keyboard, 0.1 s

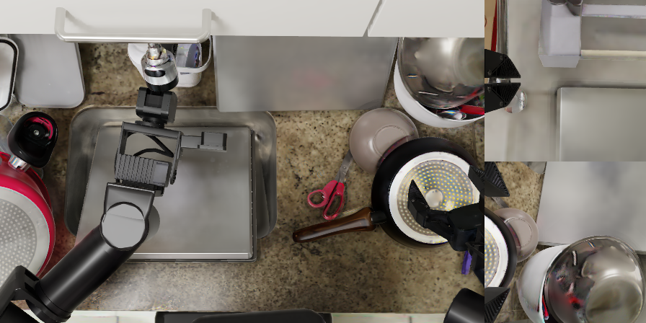R 350 1063 214, -20 59 78, 97 1 23, 103. L -121 946 442, 16 -16 97, 2 99 16, 5. Camera 1266, 0 98 22, 100 0 0

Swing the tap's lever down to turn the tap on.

L> a8 r2 w3 x1
